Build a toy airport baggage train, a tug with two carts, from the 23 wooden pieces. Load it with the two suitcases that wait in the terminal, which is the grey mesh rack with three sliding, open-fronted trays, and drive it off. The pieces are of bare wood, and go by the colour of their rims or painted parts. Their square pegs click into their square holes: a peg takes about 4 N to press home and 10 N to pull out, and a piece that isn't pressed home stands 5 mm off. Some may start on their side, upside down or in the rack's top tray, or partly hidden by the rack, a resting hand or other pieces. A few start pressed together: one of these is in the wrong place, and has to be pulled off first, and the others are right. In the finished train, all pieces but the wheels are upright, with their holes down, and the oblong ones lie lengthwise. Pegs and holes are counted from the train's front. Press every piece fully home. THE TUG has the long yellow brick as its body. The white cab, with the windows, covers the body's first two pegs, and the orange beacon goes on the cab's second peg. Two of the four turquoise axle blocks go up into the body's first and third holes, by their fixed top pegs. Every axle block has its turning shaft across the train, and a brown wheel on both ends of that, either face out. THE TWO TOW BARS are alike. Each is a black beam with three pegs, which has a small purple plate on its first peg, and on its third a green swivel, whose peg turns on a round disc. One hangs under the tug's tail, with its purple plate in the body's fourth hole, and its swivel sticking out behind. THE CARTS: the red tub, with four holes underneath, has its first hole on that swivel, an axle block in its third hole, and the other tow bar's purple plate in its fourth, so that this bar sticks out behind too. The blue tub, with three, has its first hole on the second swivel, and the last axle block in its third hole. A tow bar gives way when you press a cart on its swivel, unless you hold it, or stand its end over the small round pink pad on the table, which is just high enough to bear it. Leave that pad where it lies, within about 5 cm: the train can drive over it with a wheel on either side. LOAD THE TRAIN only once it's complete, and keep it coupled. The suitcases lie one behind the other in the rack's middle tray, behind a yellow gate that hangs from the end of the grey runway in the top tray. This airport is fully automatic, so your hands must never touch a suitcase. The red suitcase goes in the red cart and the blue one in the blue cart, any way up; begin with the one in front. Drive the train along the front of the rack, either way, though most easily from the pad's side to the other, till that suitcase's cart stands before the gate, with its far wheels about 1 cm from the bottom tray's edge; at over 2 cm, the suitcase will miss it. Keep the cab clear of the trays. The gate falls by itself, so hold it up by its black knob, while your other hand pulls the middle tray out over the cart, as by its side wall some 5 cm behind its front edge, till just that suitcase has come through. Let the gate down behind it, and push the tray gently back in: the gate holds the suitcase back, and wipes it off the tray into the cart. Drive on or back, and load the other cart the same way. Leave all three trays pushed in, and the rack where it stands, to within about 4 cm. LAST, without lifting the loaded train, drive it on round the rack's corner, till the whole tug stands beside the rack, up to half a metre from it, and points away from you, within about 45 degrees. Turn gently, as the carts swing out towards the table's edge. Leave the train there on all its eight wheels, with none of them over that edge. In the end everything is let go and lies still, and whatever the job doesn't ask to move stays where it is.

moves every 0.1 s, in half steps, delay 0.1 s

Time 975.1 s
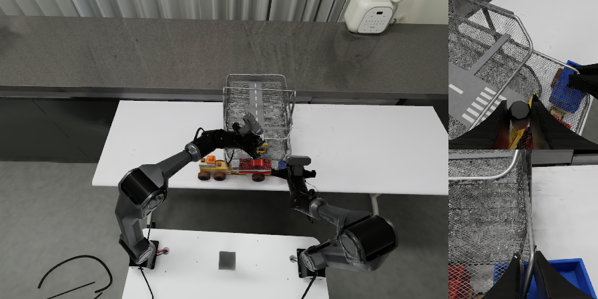C558 R560706365505543590600499495009 L531684372572559536545501411016

R493520496492498500492 L504440498507498487490
R493520496492498500492 L507440498505498486490
R494520497492498500492 L507440498505498486490
R494522497492498500492 L507438498505498486490
R493522496492498500492 L507438498505498486490
R494520497493498502492 L507438498505498486490
R494520497492498500492 L504450498507498487490
R494522497492500500492 L504460498505498489490
R493522496492498500492 L504478498504498490490
R493520496492498500492 L504488501504498493490
R494520497493498502492 L504486501504498493490
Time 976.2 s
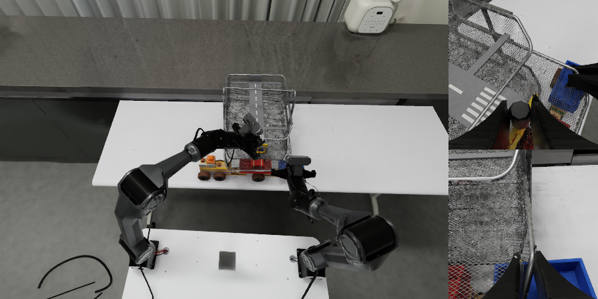C558 R560706365505543590600499495009 L531685372572559536544500410017

R494522497492498500492 L503488503504498493490
R494520497493500502492 L504492504503498494490
R494520497493498502492 L504496504503498494490
R494520497492498500492 L504496504503498494490
R494522497493500502492 L504498504
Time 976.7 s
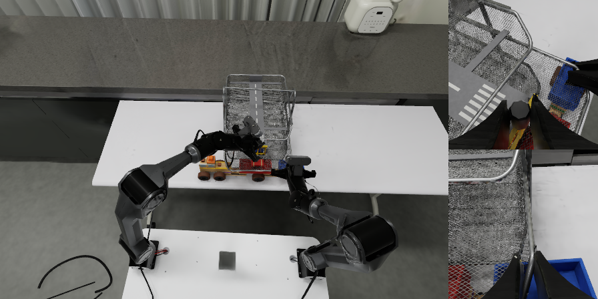C558 R560706365505543590600499495009 L531687372573559536544500410017

R494522497493498502492 L503498503501498496490
R494520497493498502492 L503498503
R494520497493500502492 L503494503
R494522497492500500492 L503492503
R494520497492498500492 L504488501
